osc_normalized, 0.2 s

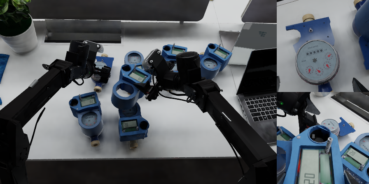R 426 -27 219, 38 78 -50, 86 -49 -12, 69. L 521 154 124, 60 -19 -78, -29 -96 0, 88. Camera -1 0 871, 50 -2 -87, 3 -100 4

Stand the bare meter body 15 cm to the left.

[0.000, 0.000, 0.000, 0.000, 0.000, 0.000, -0.11, 0.061, -0.012, -0.117, 0.000, 0.002, 0.011, -1.00]
